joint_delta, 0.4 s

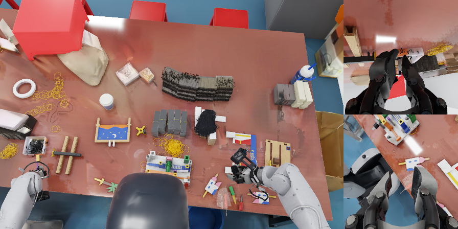R joints -9 0 0 -106 7 -35 46, 356 -297 252, 19 65 -74, 72 -60 -34, 33. L joints 106 -32 -94 -86 -148 -16 38, 333 618 76, 42 31 -85, -34 93 17, 5. Camera 58 -50 1396, 44 2 -90, 8 -100 1

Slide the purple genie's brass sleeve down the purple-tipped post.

R500500500500500500500503 L552506528357636390509495
